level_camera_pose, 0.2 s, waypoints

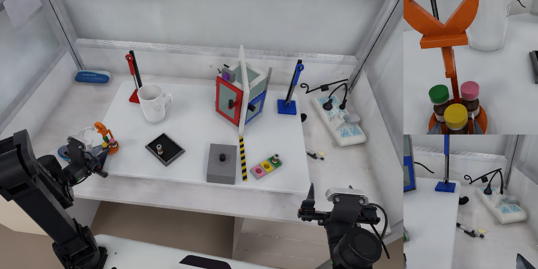R 316 608 300, 17 9 98, 98 -10 -16, 88. L -334 682 486, 48 20 85, 87 0 -49, 24. Camera 710, -2 78 62, 100 2 0
R579652325517509598598490484088 L416671372548520585587500451024

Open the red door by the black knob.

L415668365549521585587499450023
